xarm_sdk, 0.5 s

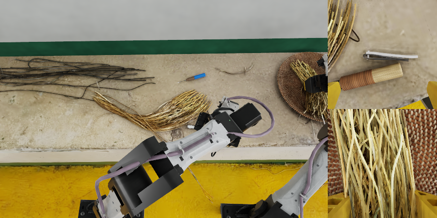R 480 -520 21, 39 9 -92, 17 -98 -2, 54. L 283 -116 54, 36 -10 -93, -35 -94 -3, 94. Camera 61 59 787, 37 1 -93, 2 -100 0
right.set_servo_cartesian([480.3, -520.2, 21.1, -178.8, -23.4, 9.4])
right.set_gripper_position(484)
left.set_servo_cartesian([283.3, -116.2, 54.2, -178.2, -21.6, -20.9])
left.set_gripper_position(850)

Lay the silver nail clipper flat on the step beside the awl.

right.set_servo_cartesian([481.7, -521.1, 25.2, -179.2, -24.3, 10.0])
right.set_gripper_position(124)
left.set_servo_cartesian([289.5, -126.5, 61.2, -179.1, -23.6, -20.0])
